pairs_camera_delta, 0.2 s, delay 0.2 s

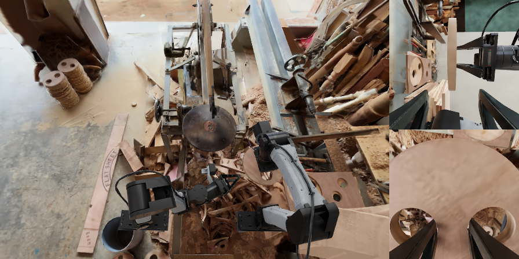R 290 146 857, 19 44 88, 15 87 -47, 40. L 166 204 831, 90 -38 23, 1 -50 -87, 63. Camera 923, 1 -49 -87

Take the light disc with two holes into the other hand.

R: position x=-3 y=+0 z=+0 rotation rx=-0.9 ry=+0.0 rz=-1.1 grip=-40 | L: position x=+0 y=+0 z=+0 grip=-1
